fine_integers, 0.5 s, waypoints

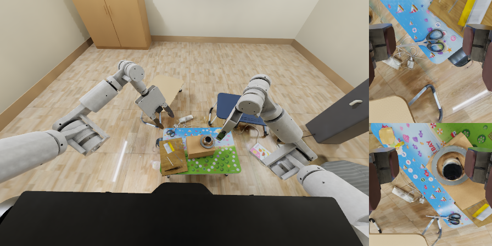R 518 -258 265, 18 1 -98, -82 56 -15, 100. L 621 125 228, 4 -33 -94, -73 63 -26, 101. Base. Camera 65 -3 965, 59 0 -80, 2 -100 2
51821,-25842,26511,-14021,26225,-1194,10007,62065,12508,22784,12075,-27530,4946,10146,0,0,0

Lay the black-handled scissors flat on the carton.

51712,-26358,26973,-14060,26215,-1263,10100,62247,12724,22386,12093,-27525,4953,10136,0,1,4
